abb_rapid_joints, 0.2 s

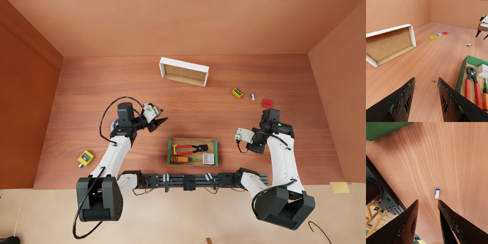R joints -16 70 48 -69 1 -86, 166 -299 100, -2 -1 -100, 94 -34 -2, 38. L joints 0 74 34 -4 52 38, 304 119 146, 45 -78 -43, -87 -50 0, 44. Camera 39 25 878, 30 0 -95, -1 -100 0
T_ROB_R: MoveAbsJ [-15.6,69.5,48.0,-69.4,0.7,-86.3], vmax, fine, tool0;
T_ROB_R: g_MoveTo 37.6;
T_ROB_L: MoveAbsJ [-0.5,74.1,34.0,-3.9,52.1,37.6], vmax, fine, tool0;
T_ROB_L: g_MoveTo 43.7;

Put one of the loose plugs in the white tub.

T_ROB_R: MoveAbsJ [-22.4,74.2,49.1,-65.2,0.6,-93.0], vmax, fine, tool0;
T_ROB_R: g_MoveTo 37.0;
